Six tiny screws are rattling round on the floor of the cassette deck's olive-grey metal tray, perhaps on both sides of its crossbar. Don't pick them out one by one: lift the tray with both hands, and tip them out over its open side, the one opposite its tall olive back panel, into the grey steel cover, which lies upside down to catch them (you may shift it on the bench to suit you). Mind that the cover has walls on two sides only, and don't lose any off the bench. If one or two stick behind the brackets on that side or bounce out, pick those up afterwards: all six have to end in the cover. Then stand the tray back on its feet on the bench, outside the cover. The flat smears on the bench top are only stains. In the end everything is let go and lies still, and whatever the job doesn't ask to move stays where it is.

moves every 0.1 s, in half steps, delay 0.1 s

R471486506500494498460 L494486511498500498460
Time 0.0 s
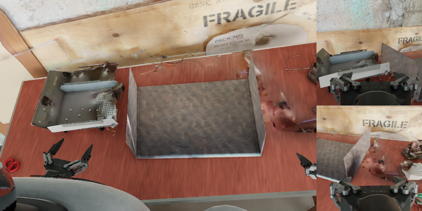C557 R568681322477558578596501527102e531649194 L402681340527529592596498473102e361623189

R443470514497486496460 L485470520495498497460
R418460520497480494460 L480452531495498497460e445496524
R408458521497478492476 L481450533495498497477e436496530
R390466524495474493488e544472498 L477452540493500497489
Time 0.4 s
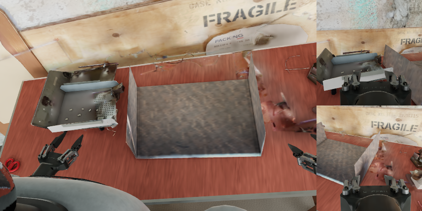C557 R556675325472560575593499536058e534648194 L399676344526533591596494474057e356624192

R381472527495472493495e557468506 L470458547491498495500
R371482529495470493500 L464462558491498495500
R367486530495468493500 L461470562489496494500
R367488531495468493500 L455476567489496494500
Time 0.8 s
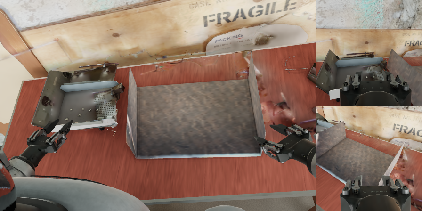C557 R533670331461565566585497553050e545642197 L392669354526540588596488477050e348630200

R367490531497468490500 L454480569487496494500
R363494528497468490500 L448488570487494494500e437536592
R363508516490466489500e668340639 L446490573487494492500e427518596
R367510517490466489500e636350686 L446500571485496494500
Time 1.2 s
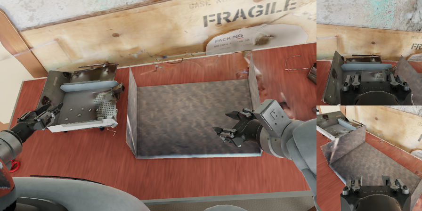C557 R506668339452568556572494569050e570627213 L384666367527547584596479481050e339640217

R372506523494466489500 L442498573485494494500
R373506527494466487500e548432717 L444500571485494492500e423468594
R356506537494464487500e524418763 L444500571485494494500e419446593
R337512544491458481500e499386813 L442504571485494494500
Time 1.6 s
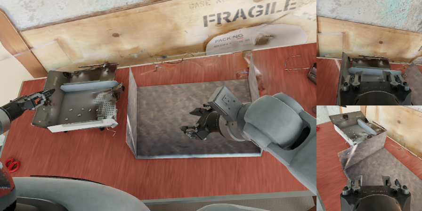C557 R484667342444570545559496580050e585613241 L375666381528555579595471487050e326639236

R319520549490450473500e467366854 L444506571485494492500
R308532552491444465500e431344884 L445512567485494492500e449438578
R308546554493438454500e391322892 L445512565485494494500e450424576
R321562559496438448500e352312873 L448516560485494494500
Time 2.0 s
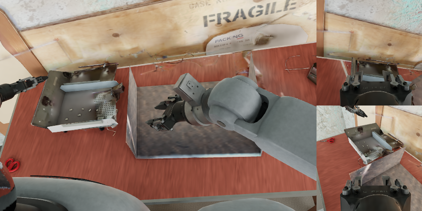C557 R458664346432566533547503588050e581612271 L365667395529562573593464493050e314628254

R340570564500442445500e323318825 L450516558487494494500
R370570567503452453500e314350747 L457522551489494496500e471412563
R396552562504468471500e338416647 L460526544489494496500e471388563
R417542542498480488500 L466536531490496497500
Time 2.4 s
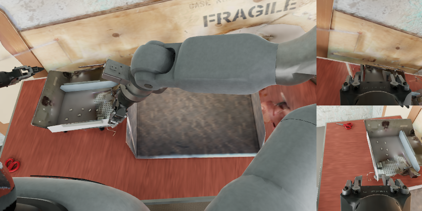C557 R428673354443581510514498599050e555592320 L358670406531566568591459499050e308613267

R421534530497482494500 L467542525494496499500
R435530528499486494500 L475538522496498499500e501472534
R443526523499488496500e414474537 L479534519496498499500e507522519
R470516515500494498500e448474520 L486516512
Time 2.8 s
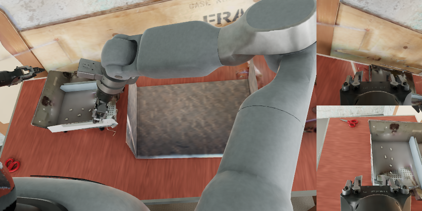C557 R412680359446584501501500600050e536589332 L353677411531569565590457502050e306601276

R496506513 L495504505
R503502506 L498498502
hold
hold
